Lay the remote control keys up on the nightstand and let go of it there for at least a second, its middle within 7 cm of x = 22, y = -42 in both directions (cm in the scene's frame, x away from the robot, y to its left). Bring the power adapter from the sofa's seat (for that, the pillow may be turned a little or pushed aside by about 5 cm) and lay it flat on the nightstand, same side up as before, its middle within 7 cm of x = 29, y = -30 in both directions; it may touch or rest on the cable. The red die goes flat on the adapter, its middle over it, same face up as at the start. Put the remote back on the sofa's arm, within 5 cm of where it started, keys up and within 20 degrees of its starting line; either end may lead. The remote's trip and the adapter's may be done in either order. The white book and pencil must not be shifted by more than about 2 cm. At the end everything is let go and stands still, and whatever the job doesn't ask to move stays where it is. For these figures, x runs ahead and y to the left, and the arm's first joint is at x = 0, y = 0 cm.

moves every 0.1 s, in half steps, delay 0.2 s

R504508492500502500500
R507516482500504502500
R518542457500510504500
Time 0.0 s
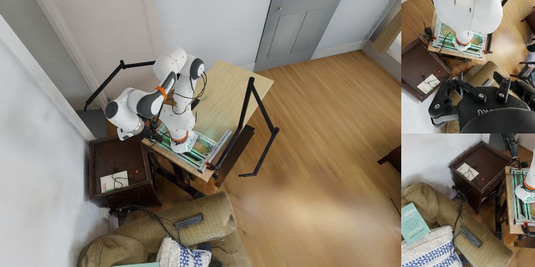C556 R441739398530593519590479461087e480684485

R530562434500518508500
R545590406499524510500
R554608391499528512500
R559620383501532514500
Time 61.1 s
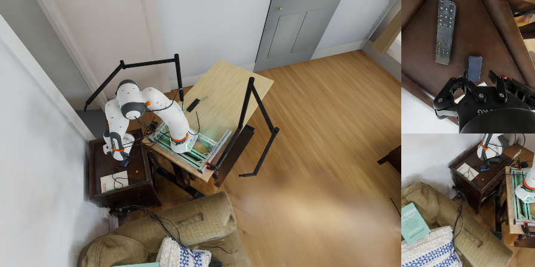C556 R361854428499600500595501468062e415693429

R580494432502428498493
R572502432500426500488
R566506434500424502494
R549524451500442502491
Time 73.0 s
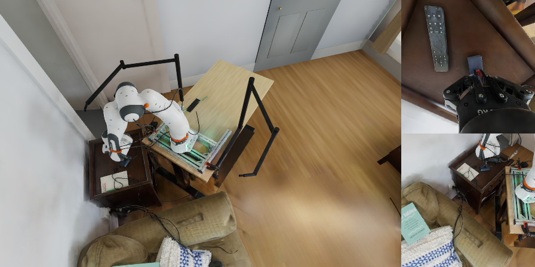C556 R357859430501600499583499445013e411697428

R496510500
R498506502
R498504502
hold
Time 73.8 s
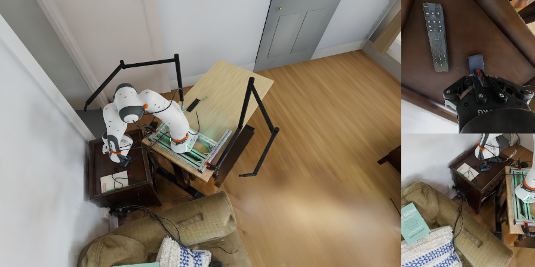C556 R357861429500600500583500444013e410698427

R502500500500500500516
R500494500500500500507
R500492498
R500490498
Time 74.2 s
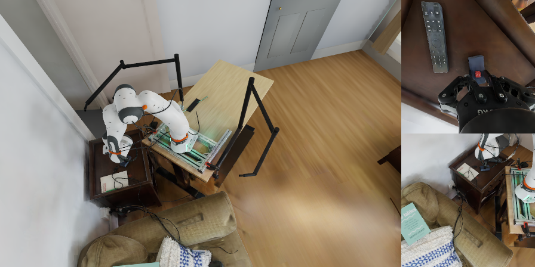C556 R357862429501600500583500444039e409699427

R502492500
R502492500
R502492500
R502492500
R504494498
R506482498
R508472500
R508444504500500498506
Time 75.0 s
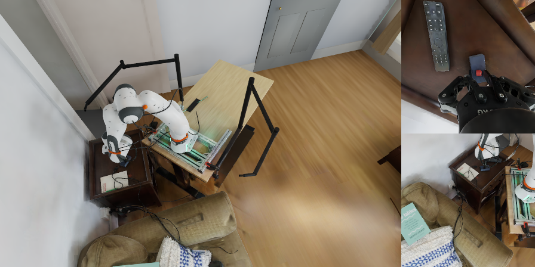C556 R356861429500600500583500444039e410698427

R508422508500500498506
R498426534498502496512
R491440558498502496508
R478466601498504496518
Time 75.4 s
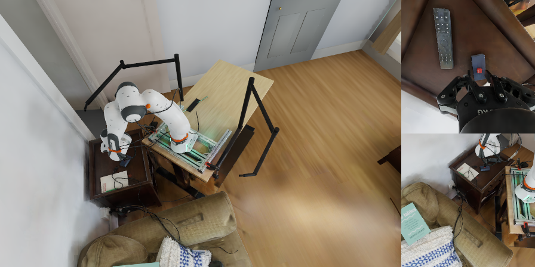C556 R354853431499600501584502445047e414694428

R466486634498502496512
R460504642498500496519
R454512638498498496510
R460538602498496496511
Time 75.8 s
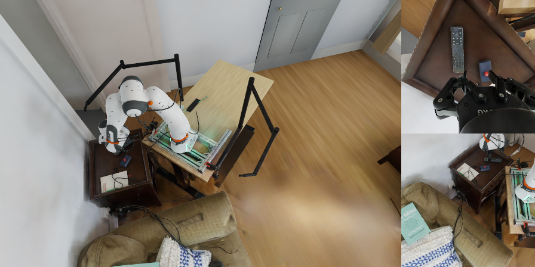C556 R350848448498600501582502443066e416691434

R468562570498496494500
R478572535498496494500
R483572509
R484554497
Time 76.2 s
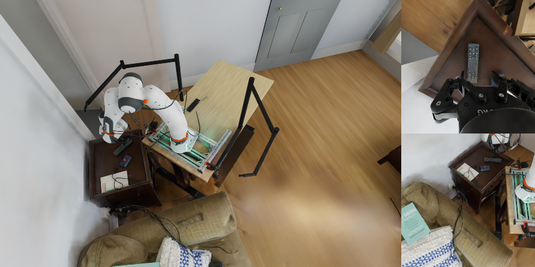C556 R347851462499600501582501443076e411693440

R484538495
R484524499
R486518501
R488516503
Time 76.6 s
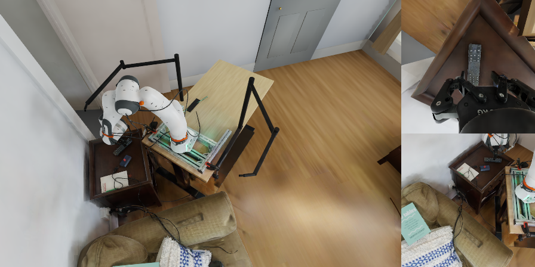C556 R346855462501600501583499444076e407697440

R488516501
R490516503
R492512504
R496508502
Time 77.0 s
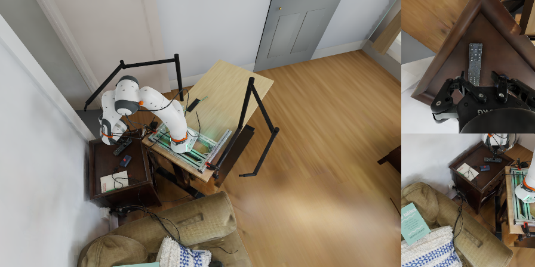C556 R345856462501600500583499444076e406698440

R498504500
hold
hold
R500496498
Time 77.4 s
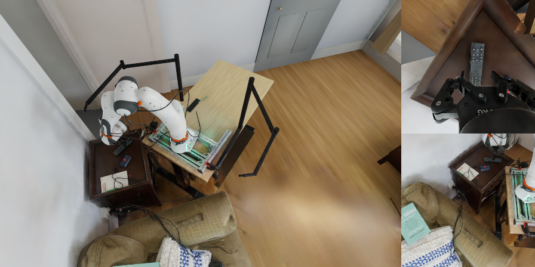C556 R345858462501600500583499444076e405699441

R502496500
R502496500
R502496500
R502496500
R502496500
R502496500
R502496500
R502496500
R502496500
hold
hold
hold
R504500500
R504500500
R504500500
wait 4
R500508500
R500518500
R498530500
R496544500
R494556500500502500500
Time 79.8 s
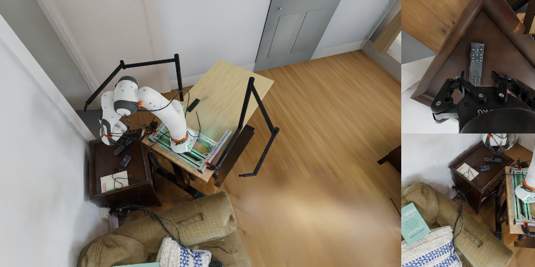C556 R345858462501600500583499444076e404699441

R492564500
R486560501
R484554501
R482540501
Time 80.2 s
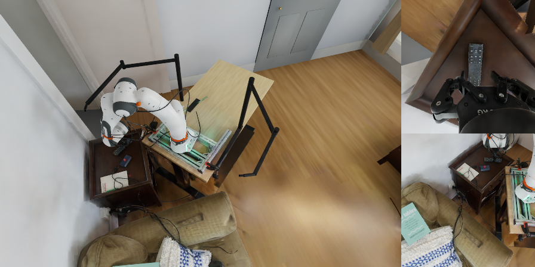C556 R347863462502600500582499443076e402702441

R482530499
R482524499500500504486
R482520499498500504486
R486518499498500502489
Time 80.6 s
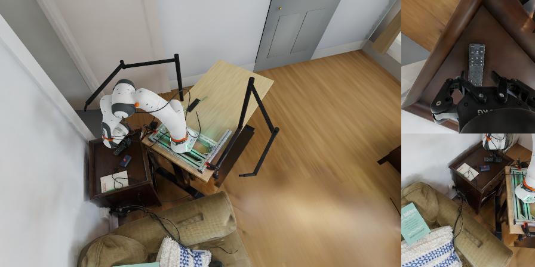C556 R346866462501600501582499443074e400705441

R492514502
R496506502
hold
hold
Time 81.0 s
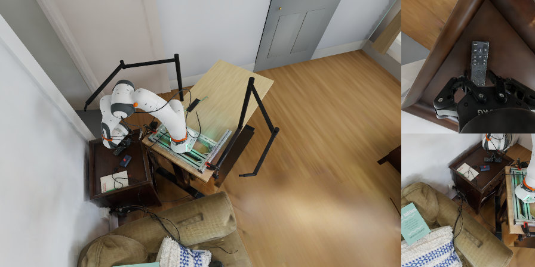C556 R344868462500600500582499443062e398706442

R500496498
R502496498
hold
R502496500
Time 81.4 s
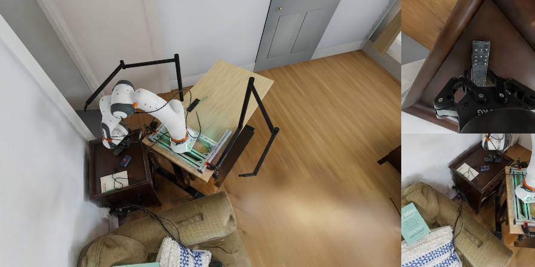C556 R344869462500600500582500443062e398707442

R502496500502500500491
R502496500502500500491
R502496500500500500493
R504496498
R504496498
R504496498
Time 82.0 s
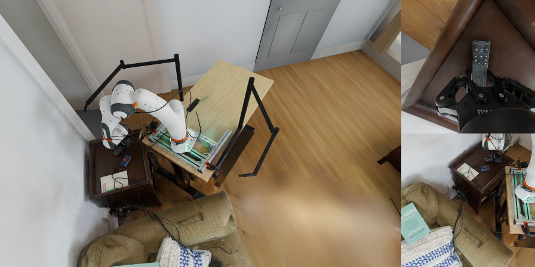C556 R344868462500600500582500443053e398707442

R504496498
R504496498
R504498498
hold
R502498500500500500492
R500500500500500500492
R500500502500500500495
hold
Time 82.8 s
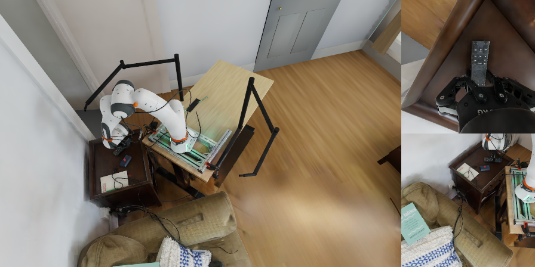C556 R345868462500600500582500443045e398706442

hold
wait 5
R500500502502500500460
R500500502502500500460
R500500502502500500460
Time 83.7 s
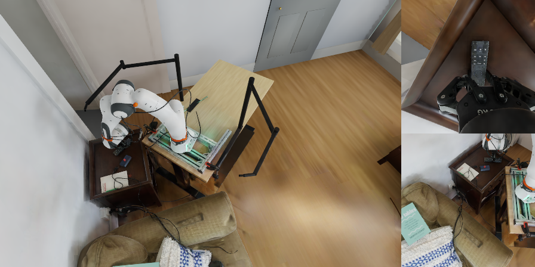C556 R345868462500600500582500443043e398706442

R500502500500500500460
R498502500500500500460
hold
hold
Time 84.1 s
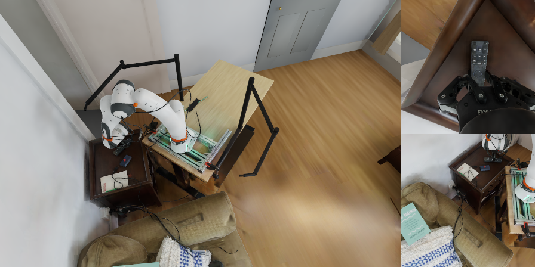C556 R345868462500600500582500443043e399706442

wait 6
R498488498
R498476498
R502440492
R507406484
R527376453498504498490
R548358427496506496490
R578372388496512496490
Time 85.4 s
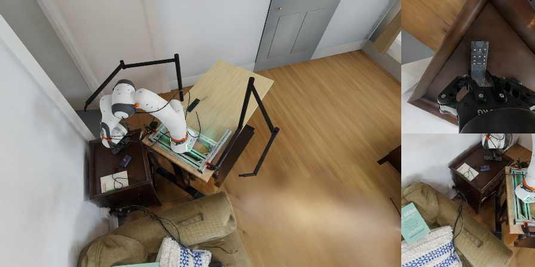C556 R342860462498600502583503444043e404701439

R602394364494516496490
R621424349494518494490
R627446347496518494490
R625456351496518494490
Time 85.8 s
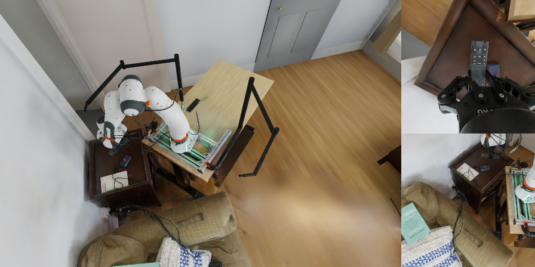C556 R350845444498600501579503439043e419689433

R618460355498520496490
R612460356498520498490
R610460358498520498490
R608460358496520498490
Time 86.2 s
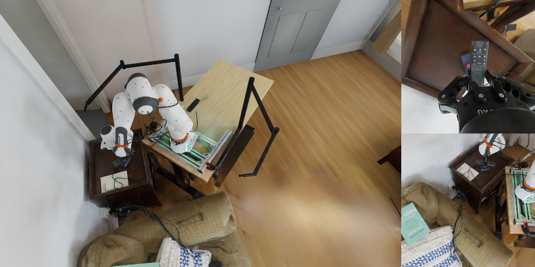C556 R366840419500600501574501433043e432683430

R606460360498520498490
R610462364498520498490
R614464364498520496490
R620466369500520496490
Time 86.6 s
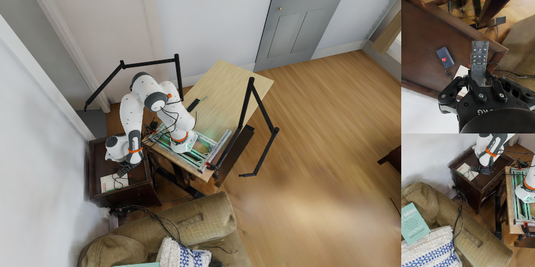C556 R380836396498600500568501427043e441680430

R623470373500520494490
R627474379502522496490
R627476383504522496490
R629478387504520496490
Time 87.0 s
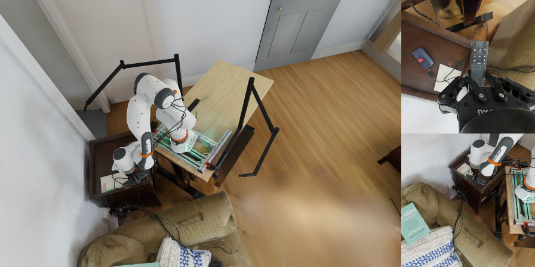C556 R398833374499600498561499421043e447679429

R631482389504520496490
R634486395506520498490
R638490402506520498490
R641498408508520498490
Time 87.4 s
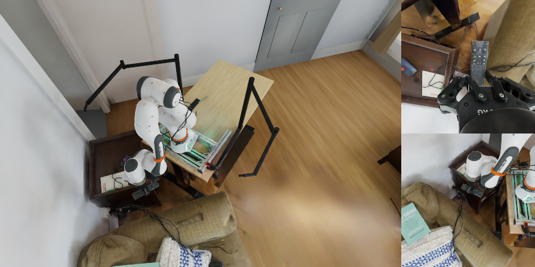C556 R419830356500600497553498415043e453679426

R643504412508520498490
R647510418508520498490
R649512420508520500490
R651514424508520500490
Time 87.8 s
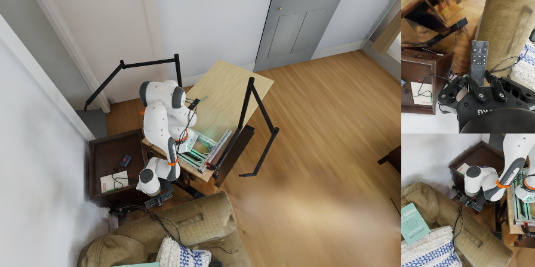C556 R442829341501600496546496411043e458680421

R651516424510520501490
R642526428510520501490
R634534430510520503490
R606560440508514502490
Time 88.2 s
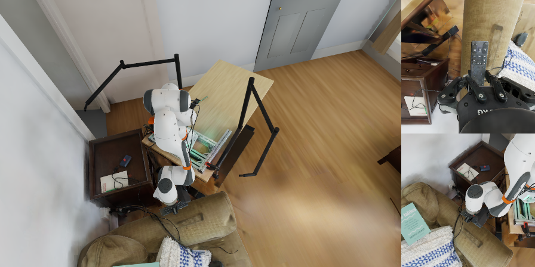C556 R467830330502600497537496407043e464683413

R583580451508510504490
R550592465508506504490
R528596470506506504490
R511582477
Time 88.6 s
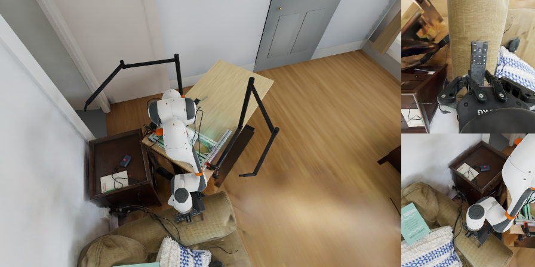C556 R482838323501600499533498405043e469689404

R503568482
R499548486
R499534488
R499524490
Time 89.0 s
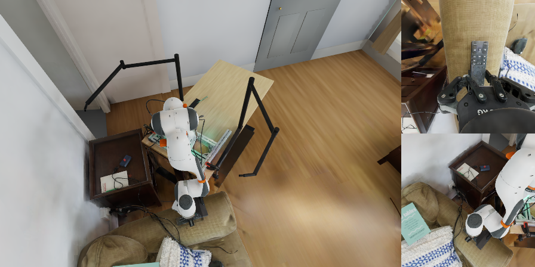C556 R484850321501600500531500405043e472696395

R498520492
R498514494
R498510496
R498506496
